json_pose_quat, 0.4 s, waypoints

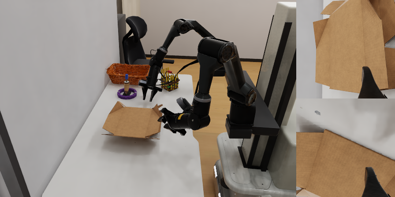R 410 -45 58, 16 61 -78, -91 -22 -36, 34. L 301 319 154, 60 -62 -51, -63 2 -77, 35. Camera 276 1183 758, 9 -87 -49, -99 -11 0
{"right": {"position": [0.410, -0.045, 0.058], "rotation": [0.313, -0.771, 0.542, 0.118], "gripper": 0.034}, "left": {"position": [0.301, 0.319, 0.154], "rotation": [0.078, -0.501, 0.709, -0.490], "gripper": 0.035}}

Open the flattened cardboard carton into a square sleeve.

{"right": {"position": [0.405, -0.041, 0.055], "rotation": [0.311, -0.769, 0.543, 0.126]}, "left": {"gripper": 0.036}}
